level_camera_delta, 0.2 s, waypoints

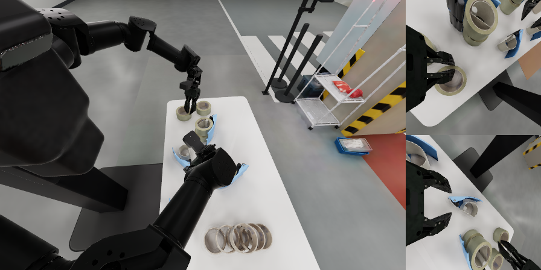R -48 640 309, -38 85 37, 69 0 72, 64. L -85 669 677, -18 91 -37, -90 0 44, 12. Camera 717, 0 80 60, 100 0 0

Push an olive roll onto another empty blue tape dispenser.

R499502498500500500501 L500500500500499500488
